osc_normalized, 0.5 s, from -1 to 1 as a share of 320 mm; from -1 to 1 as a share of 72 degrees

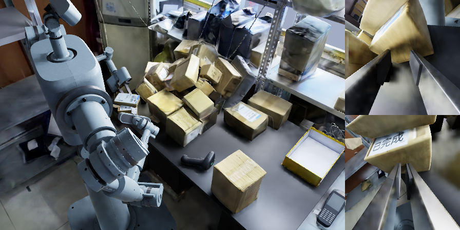R 269 269 43, 8 82 -56, 86 -34 -37, 8. L 334 430 44, 5 -89 -45, -71 28 -64, 36. Camera -76 -810 1089, 37 63 -68, 86 -50 0

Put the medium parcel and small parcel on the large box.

[-0.039, -0.066, 0.114, -0.001, 0.001, 0.000, 0.85, -0.035, -0.061, 0.117, 0.003, -0.001, 0.001, 0.20]
